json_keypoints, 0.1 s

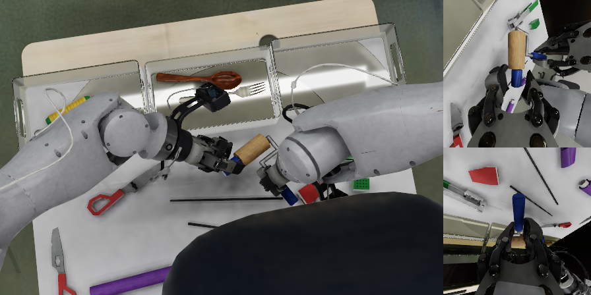R 271 -80 126, -6 17 -98, -48 86 18, 18. L 311 -4 129, -28 -72 -64, -55 -42 72, 36. Camera 187 34 1117, 16 -2 -99, -15 -99 0
{"right": {"points": [279.0, -100.0, 243.8, 280.3, -96.3, 122.3, 262.1, -63.9, 129.0]}, "left": {"points": [344.4, 81.9, 205.8, 295.7, -16.1, 149.2, 326.5, 7.4, 109.3]}}

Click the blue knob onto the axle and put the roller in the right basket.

{"right": {"points": [279.1, -100.8, 243.2, 275.9, -89.8, 123.3, 266.3, -72.6, 126.8]}, "left": {"points": [350.4, 102.4, 222.9, 300.9, 4.2, 166.8, 333.0, 28.6, 125.5]}}
